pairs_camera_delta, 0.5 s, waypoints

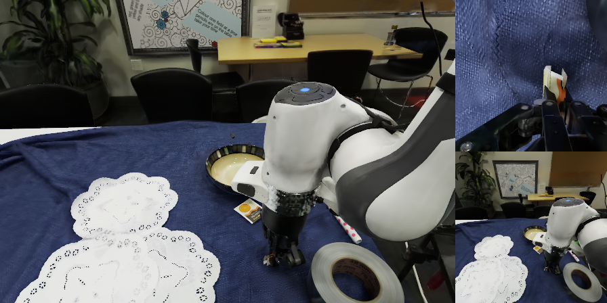R 96 212 500, 0 82 57, 31 54 -78, 10. Camera 479, -2 -83 -56

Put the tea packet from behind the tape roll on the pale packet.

position x=+6 y=-7 z=-8 rotation rx=-0.5 ry=+0.6 rz=-0.8 grip=-10
